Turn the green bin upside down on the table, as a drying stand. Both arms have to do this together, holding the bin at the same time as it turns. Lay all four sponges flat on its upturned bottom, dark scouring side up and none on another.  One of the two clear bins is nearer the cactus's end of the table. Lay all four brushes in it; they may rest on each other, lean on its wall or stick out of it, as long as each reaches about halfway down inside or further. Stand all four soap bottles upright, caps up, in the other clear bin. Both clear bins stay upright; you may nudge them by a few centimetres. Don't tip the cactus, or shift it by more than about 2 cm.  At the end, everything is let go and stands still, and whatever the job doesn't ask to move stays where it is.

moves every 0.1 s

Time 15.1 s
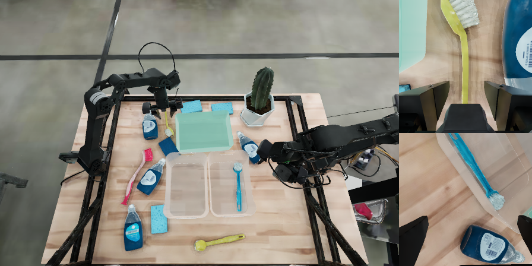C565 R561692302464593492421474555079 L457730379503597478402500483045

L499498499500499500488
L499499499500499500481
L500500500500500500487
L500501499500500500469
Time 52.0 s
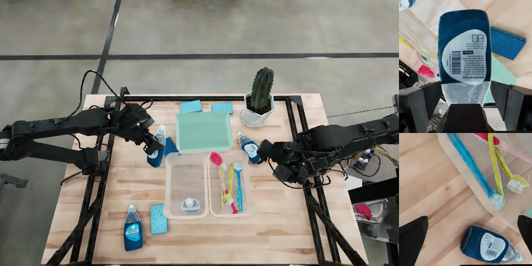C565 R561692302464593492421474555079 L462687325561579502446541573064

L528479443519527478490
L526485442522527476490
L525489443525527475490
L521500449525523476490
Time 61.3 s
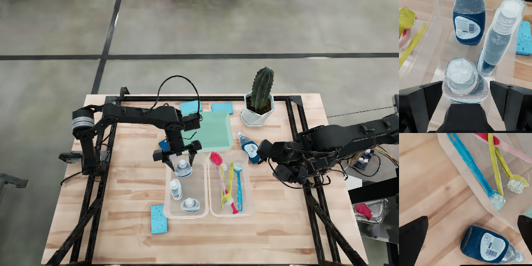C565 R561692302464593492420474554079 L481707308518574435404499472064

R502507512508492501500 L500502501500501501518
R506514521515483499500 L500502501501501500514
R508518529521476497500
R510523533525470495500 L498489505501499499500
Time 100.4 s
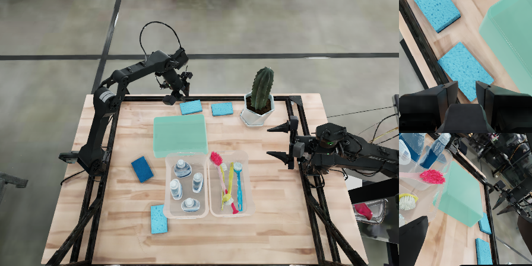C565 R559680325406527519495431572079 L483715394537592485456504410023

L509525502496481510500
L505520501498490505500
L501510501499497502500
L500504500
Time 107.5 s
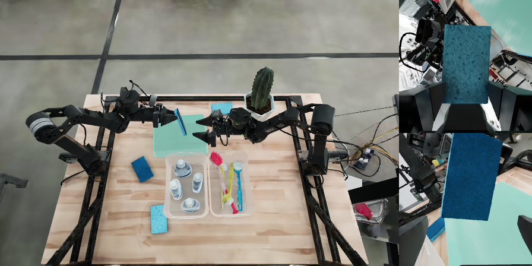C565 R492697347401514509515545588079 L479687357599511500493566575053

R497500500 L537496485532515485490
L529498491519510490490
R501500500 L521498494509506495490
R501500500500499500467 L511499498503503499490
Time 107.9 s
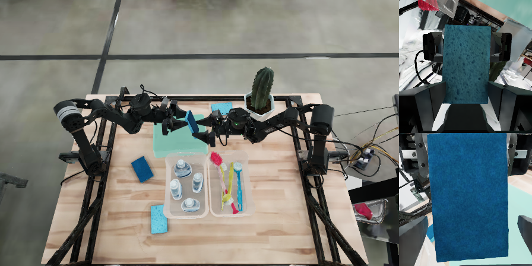C565 R492697347401514509515545588073 L490686353599500487511546588053

R500501500500499500467 L504500500
R499500500500500500478
R499500500500500500493
R500499500500500500493
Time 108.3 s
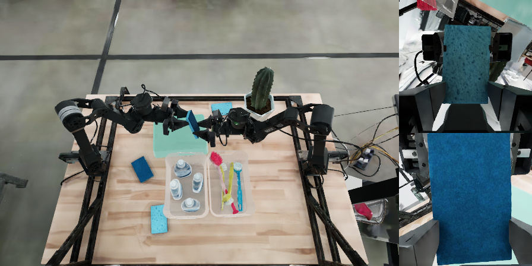C565 R492697347401514509514545588054 L491686353599501487511546588053

R500499501500500500493
hold
L500499501500499500527
L499500500500500500527
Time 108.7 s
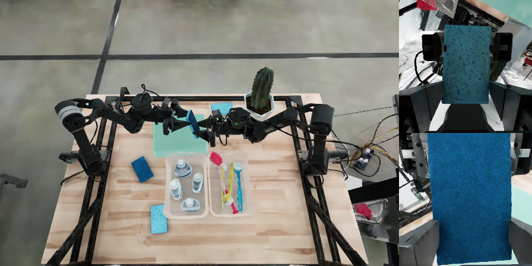C565 R491697347401514509514545588054 L491686353599501487511546588068

L499500500500500500520
hold
L490501501499497500500
L481501502499495501500
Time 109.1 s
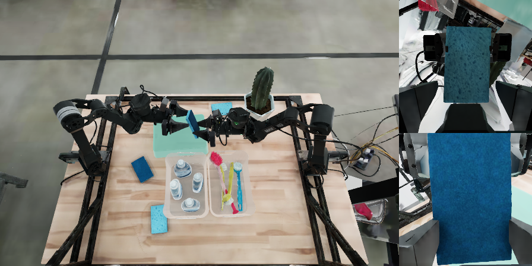C565 R491697347401514509514545588054 L488686353599501489509546588079

R500502500501500496490 L468501498494491507500
R499502499502500491490 L459499493490487512500
R499501499505500483490 L458497484490486514500
R500502498508500477490 L461496480492487514500
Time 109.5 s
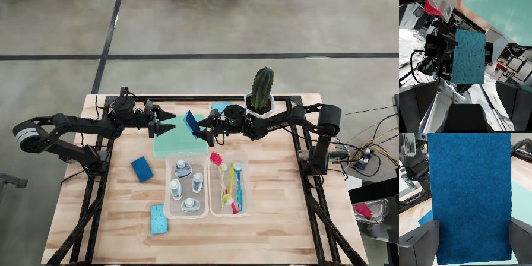C565 R491698347405530509521538590054 L473685349599516505487555583079

R502502497512496472490 L463493473496489511500
R503501497515494470490 L464492469499490510500
R505501495516489468490 L464492466502493508500
R505503493517485466490 L462492465504494507500
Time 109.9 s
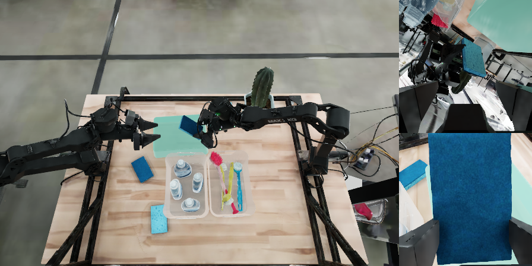C565 R493699345425565508519510598054 L458681336594528516471552580079

R506508494512484466490 L465494468505497505500
R506515494508484466490 L468495472505499504500
R505521495503487470490 L477497481504501502500
R504522497501490474490 L485498487503502501500
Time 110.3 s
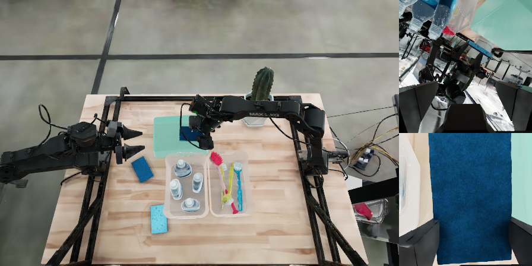C565 R496705343458591502498497600054 L447678326594530519469545584079

R502524498499494481490 L493499495
R501525499499496487490 L498499498
R500521499499498494490
R500515500
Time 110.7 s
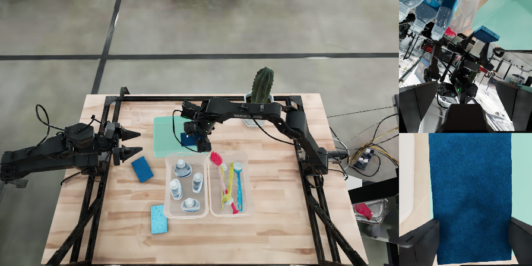C565 R497713343473596499492499600053 L446678326594530519469544584079

R500507500
R500503500
hold
hold
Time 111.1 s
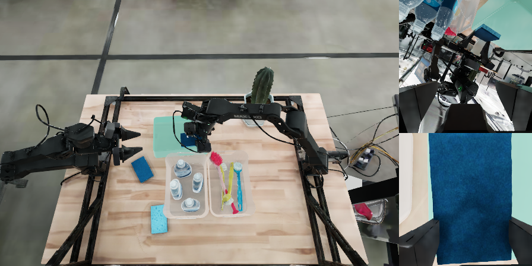C565 R497714343473596499492499600053 L446678326594530519469544584079

R501501500500500499520 L505503507501498505500
R501501500500500499520 L509504512502497511500
R500500500500500500515 L520508525502495519500
R500499500 L529511535503495525500
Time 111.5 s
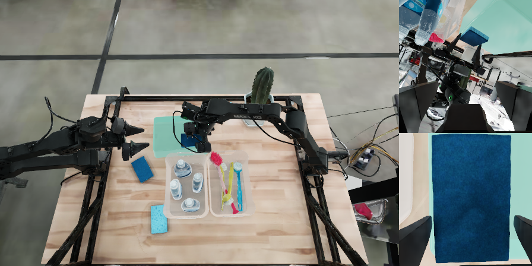C565 R497714342473596499492499600072 L451680332585547524457535583079

R502491499 L538512543502497525500
R503483499 L543512544501500523500
R515472497502500501500 L547515545501502519500
R526465495503501502500 L549514545501504516500
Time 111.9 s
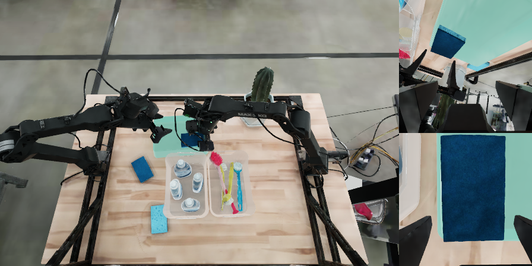C565 R500707342473596500492498600072 L469687350566571525448518584079

R541465491504501502500 L551515545501506512500
R550469487504500501500 L553514544501507509500
R558478485 L554517543501508506500
R559484485 L554518543502509504500
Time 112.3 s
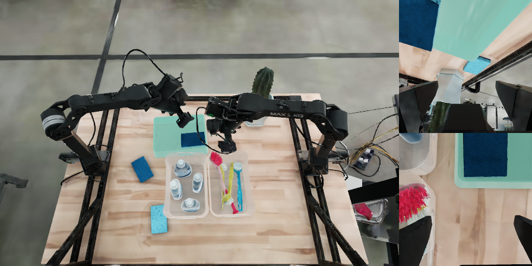C565 R520695336472596504493494600072 L491694368559579519455512589079

R561491483501500499507 L553522541503511503495
R561494483501499499507 L554524540504512503495
R560497482501498501505 L551531537505515502500
R559498483502498504500 L549535535506516502500
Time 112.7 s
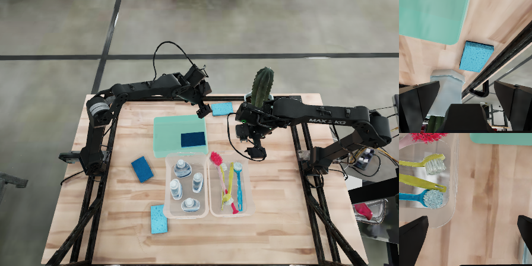C565 R545692330471596505492492599079 L512706383559580512472505596075

R550499486503498505500 L539539527505515502500
R542499488503498505500 L531539521505513502500
R528499491502498504500 L519531511503508501500
R519499494502499503500 L511523505502504500500
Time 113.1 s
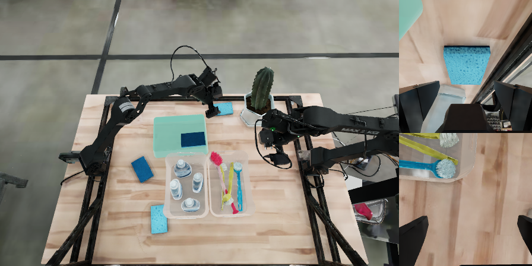C565 R560692325465593507489489599079 L522721390558581507488500599075

R508499498 L504511501
R503499500 L501503501
hold
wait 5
L502510501
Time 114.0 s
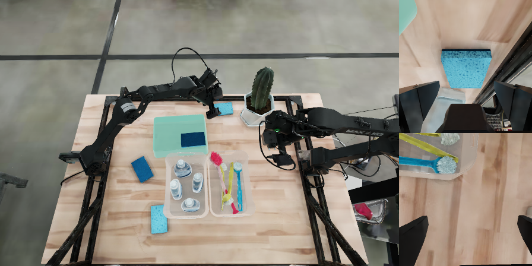C565 R561692325464593508489487599079 L523723390559581507488500599075

L505519501
L504519501
L503515500
L502507500499500500471
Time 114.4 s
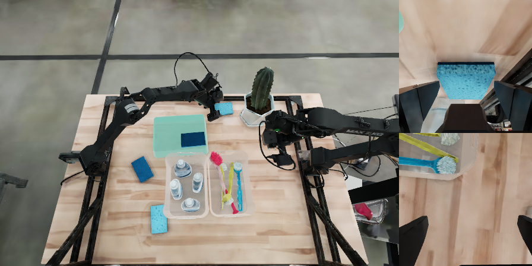C565 R561692325464593508489487599079 L524729390559581507488500599070

L501504500499500500471
L501502500500500500482
L500501500500500500493
L500501500500500500493
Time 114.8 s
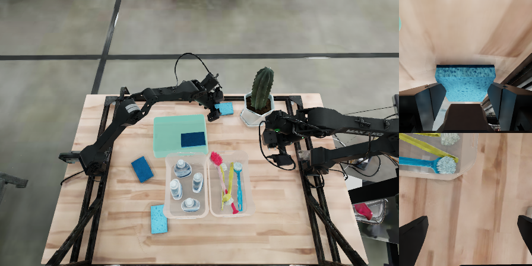C565 R561692325464593508489487599079 L525730390559580507488500599053

L500501500500500500493
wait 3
R491500505501501505500 L497489499
R483501511502502510500 L495478499500499500490
R470498522508499518500 L489458498498496499490
R460494530513496524500 L484442496496494497490
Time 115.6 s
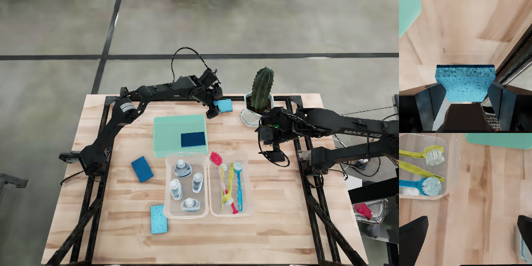C565 R552692331448584514493479597079 L522718389559580507485502599053

R455490534523489526500 L478443490484485491490
R456486535530485525500 L474450485474478486490
R461486533535485522500 L471462478464474482490
R465487532537488520500 L470468476461474479490
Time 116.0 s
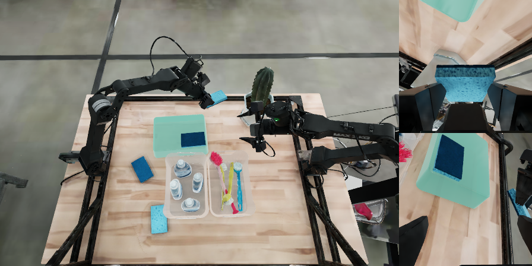C565 R535687345420552529488439578079 L511699384573568501460542582053

R471493527534492517500 L466473473460478477490
R475497525530496516500 L463476471459481476490
R478503521523499515500 L462477468460486476490
R480505519518500515500 L462478467460490476490
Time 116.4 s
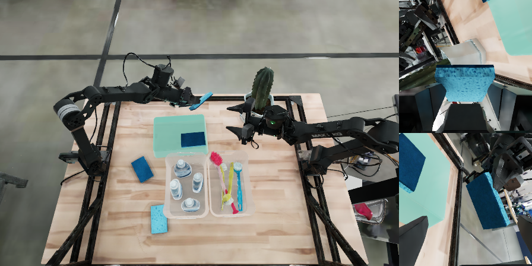C565 R524687355409520538501413549079 L496689372592538493466588533053

R482508517513501514500 L473483469460494482490
R482510517510502513500 L483489473460497487490
R474508518507502511500 L501494480462499494490
R467505519505501509500 L512499485463499499490
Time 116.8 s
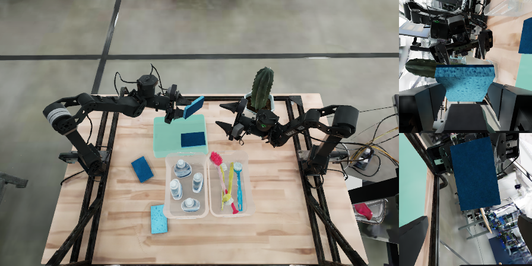C565 R514690363409499540517409537079 L492685363597517485480596479053

R466502518502500505500 L518500490476501501490
R469500515 L517502494487502501490
R479499510 L510500498497502500490
R486500506 L503501499
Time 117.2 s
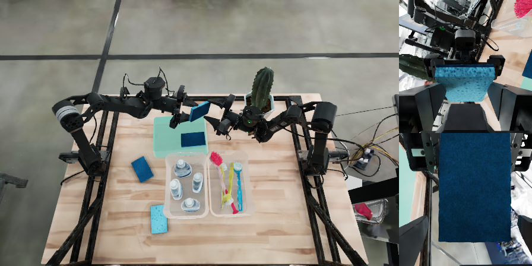C565 R504690368409496541520409536079 L498686360597515480478590463053

R493500503501500500467
R496500501501500500467
R499501500500500500478
R500502500500500500493
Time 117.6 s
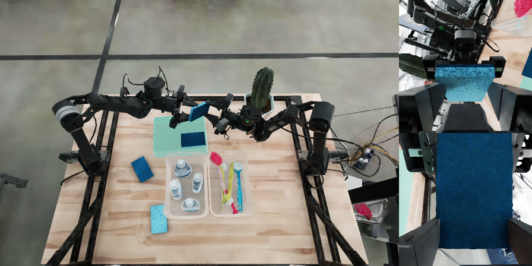C565 R503690369409495541521409536053 L497686360597515480478590463053

R500501500500500500493
R500500500500500500493
hold
hold
L500500500500500500527
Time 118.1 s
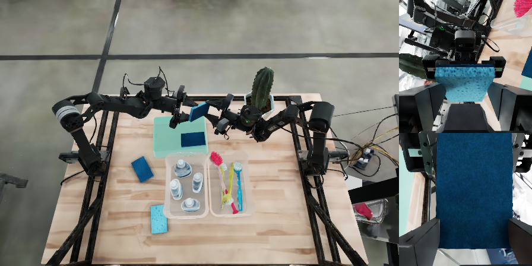C565 R503690369409495541521409536053 L497686360597515480478590463056

L499500500500500500527
L499500500500500500520
hold
L490498503500497500500
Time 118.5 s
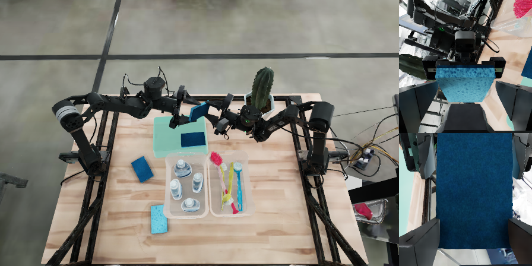C565 R503690369409496541521409536053 L497686360597515480478590463079

L480497504501495500500
L464498497508489504500
L453498490516485509500
R498502500496499496490 L448498478526487511500
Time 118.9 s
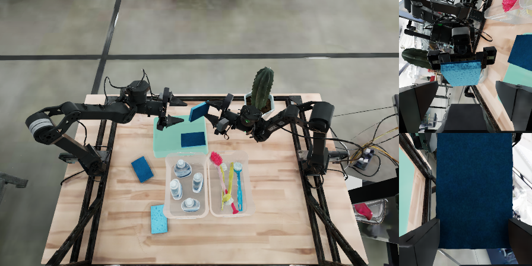C565 R502690369409496541520409536053 L482684358597524498476594475079

R495504500492498493490 L449497470531490512500
R492505500484497487490 L451497463534496512500
R490506500478496483490 L454497461536500511500
R491507498472497481490 L456497458536504509500
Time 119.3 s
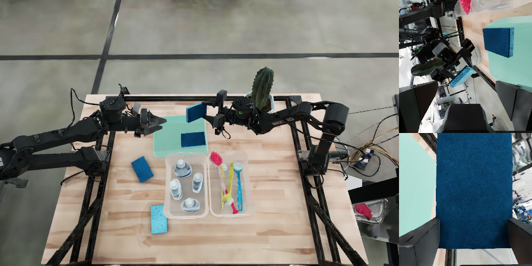C565 R499693368409524535501419558053 L462681343593535515463591520079

R493509496469499480490 L457497457535506508500
R495507495466504479490 L463498462530507505500
R497510493465507477490 L468499468525508503500
R499516494466509475490 L478499478517506501500
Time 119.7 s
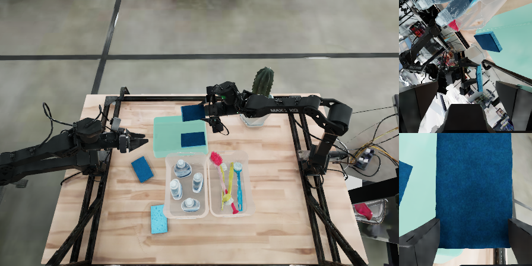C565 R498697366425562521487455589053 L448678328593532519463573557079

R499522495468510473490 L486499485511505500500
R499526498474510474490 L493501495505502500500
R499527499479509475490 L498500499
R499527499485506482490
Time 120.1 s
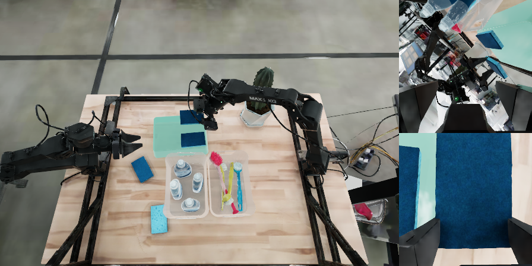C565 R498707365453588503491492599053 L446678326594530518466569564079

R499527500489505487490
R499521500495502493490
R499515500498501497490
R499508499
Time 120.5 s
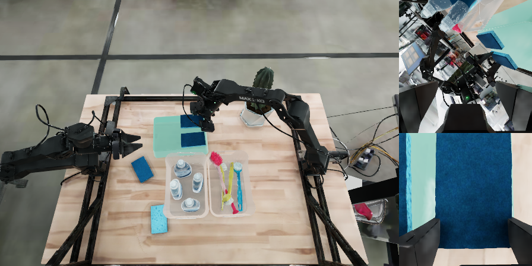C565 R498714364461592498494499600053 L446678326594529518466569564079

R500503500
hold
R501502500500500500504
hold
